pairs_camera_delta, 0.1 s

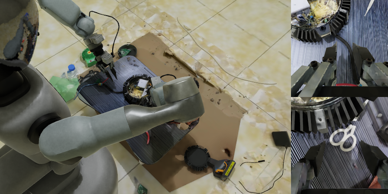R 41 49 1366, -10 21 97, 96 -23 15, 54. L -161 -93 1369, 42 80 42, -72 58 -38, 23. Camera 1187, 0 -55 -84

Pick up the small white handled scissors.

R: position x=+0 y=+1 z=+4 rotation rx=+0.1 ry=+0.0 rz=+0.1 | L: position x=+0 y=+0 z=+0 grip=+1
